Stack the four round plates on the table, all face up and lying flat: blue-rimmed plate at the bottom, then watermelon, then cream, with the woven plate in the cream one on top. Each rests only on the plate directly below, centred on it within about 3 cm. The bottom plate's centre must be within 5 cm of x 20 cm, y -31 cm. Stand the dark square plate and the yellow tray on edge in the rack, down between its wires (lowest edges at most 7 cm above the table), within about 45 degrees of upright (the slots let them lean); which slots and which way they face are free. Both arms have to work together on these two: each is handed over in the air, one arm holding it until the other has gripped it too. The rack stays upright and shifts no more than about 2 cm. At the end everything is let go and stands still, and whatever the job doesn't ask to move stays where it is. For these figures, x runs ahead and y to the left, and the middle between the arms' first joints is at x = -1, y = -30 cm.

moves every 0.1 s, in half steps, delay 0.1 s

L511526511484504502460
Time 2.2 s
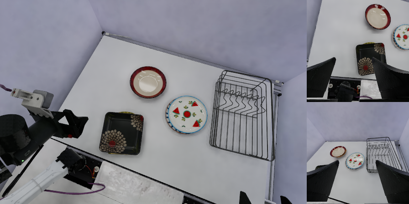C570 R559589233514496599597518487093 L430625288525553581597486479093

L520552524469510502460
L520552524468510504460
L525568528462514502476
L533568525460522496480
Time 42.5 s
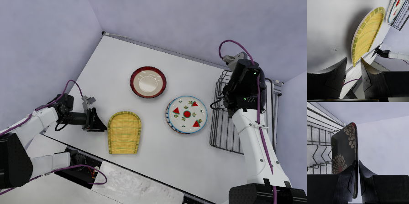C570 R609630318579532552543410492006 L440679283578563506562422508034

R487500495512500497495 L518518503
R491508496513500499495 L518516503
R495514496513500501495 L517514501
R495502496512500503495 L515512500
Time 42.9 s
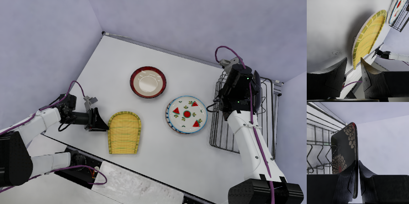C570 R608636318579531552542410491006 L442681284578563507562422508034

R496502498512500503495 L513512499
R496504500512500503495 L513510499
R497510501511500505494 L513510499
R495510502511500505495 L512508497
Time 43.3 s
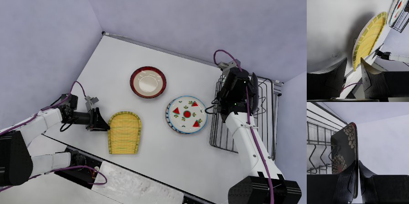C570 R608638318579531553542410490006 L443682284577563507562422508034

R495516502510498507494 L512508497
R495522502510498508494 L512508497
R495526502507498509494 L513508495
R495532502506496511494 L513508495
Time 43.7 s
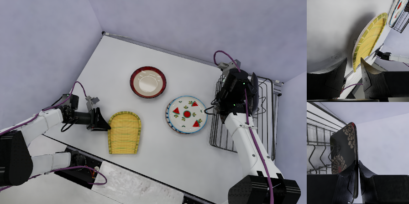C570 R608639318580528553540409488007 L444683285577563507562422508034

R495538502506496511494 L513510495
R495538502506496511494 L510508496
R494536504503496512494 L510506498
R494536504501496513494 L508506497
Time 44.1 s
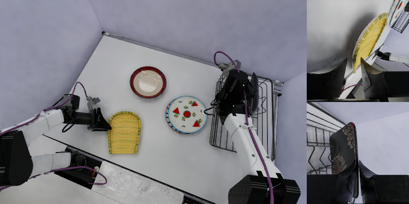C570 R608639317581527553540409486007 L444683284577563507562422508034

R494536504501496513494 L508504497
R494536504501496513494 L508504497
R494536504501496513494 L509504495
R494536504501496513494 L509504495
R494536504501496513494 L509504495
R494536504501496513494 L509504495
R494534504501496513494 L506504496
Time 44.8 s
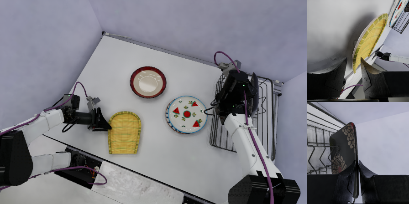C570 R608639317581527553540410485007 L444683285577563507562422509034

R494534504500496511494 L506504496
R492532503498496510494 L505502498
R492532503496494509494 L505502498
R492532503497494507494 L505502498
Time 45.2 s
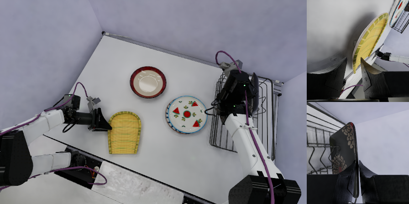C570 R609639317581527553541410483007 L445684284577563507562422509034

R492532503497494507494 L505502498
R491532505495494507494 L505502498
R491532505495494507494 L505502498
R491532505495494507494 L505502498
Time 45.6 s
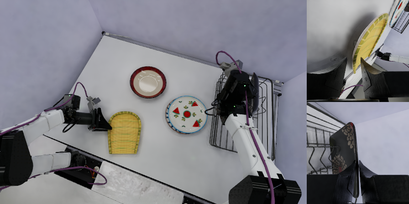C570 R609639317581527553541411482007 L445684284577563507562422509034

R491532505495494507494 L503502497
R491532505495494507494 L503500497
R491532505495494507494
R491532505495494507494
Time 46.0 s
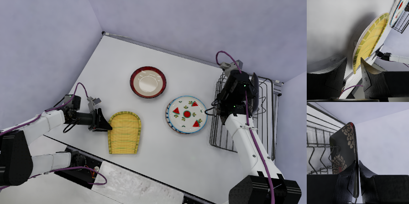C570 R609639317581527553541411482007 L445684284577563507562422509034

R491532505495494507494
R491532505495494507540 L503498499501500498466
R491532505495494507540 L503498499501500498466
R492530503493494506540 L502498501501500498478
R495516502493498501515 L498502499502500501490
